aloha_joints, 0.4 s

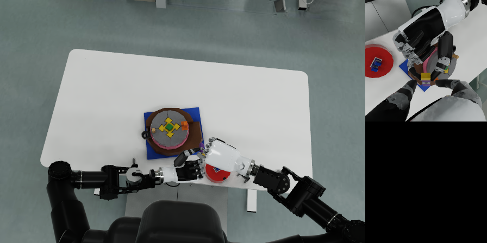R joints 82 -72 -8 119 -121 -26 11, 312 -96 231, 23 45 -86, 31 81 50, 27, tips 13 126 188, 15 174 205, -4 127 155, -24 136 149, -45 144 144. L joints -51 22 -3 -104 -72 -7 -5, 337 -83 194, 81 -51 31, -30 -80 -52, 15, tips 15 111 199, 12 162 213, 23 124 157, 41 135 149, 59 146 140. Camera 66 -23 1223, 34 1 -94, 9 -100 2
[-0.887, 0.386, -0.057, -1.818, -1.264, -0.125, -0.092, 0.15, 0.015, 0.111, 0.199, 0.012, 0.162, 0.213, 0.023, 0.124, 0.157, 0.041, 0.135, 0.149, 0.059, 0.146, 0.140, 1.434, -1.249, -0.140, 2.083, -2.112, -0.456, 0.199, 0.29, 0.013, 0.126, 0.188, 0.015, 0.174, 0.205, -0.004, 0.127, 0.155, -0.024, 0.136, 0.149, -0.045, 0.144, 0.144]

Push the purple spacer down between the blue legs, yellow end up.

[-0.886, 0.387, -0.059, -1.818, -1.264, -0.128, -0.092, 0.00, 0.015, 0.111, 0.199, 0.012, 0.162, 0.213, 0.023, 0.124, 0.157, 0.041, 0.135, 0.149, 0.059, 0.146, 0.140, 1.400, -1.213, -0.154, 2.071, -2.174, -0.488, 0.139, 0.33, 0.013, 0.127, 0.187, 0.015, 0.173, 0.205, -0.004, 0.127, 0.155, -0.024, 0.136, 0.149, -0.045, 0.144, 0.144]
